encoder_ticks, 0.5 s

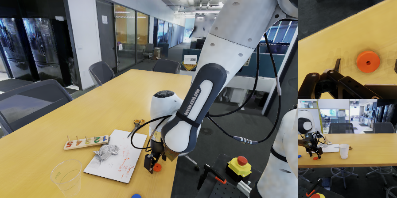R joints 7 5 4 -159 -4 165 15, 375 78 14, 0 0 -100, 0 100 0, 87. Camera 115 451 547, 59 -68 -42, -74 -67 3
2131,2103,2092,237,2004,3920,2216,87

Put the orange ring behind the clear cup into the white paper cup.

2130,2102,2091,234,2004,3924,2209,86
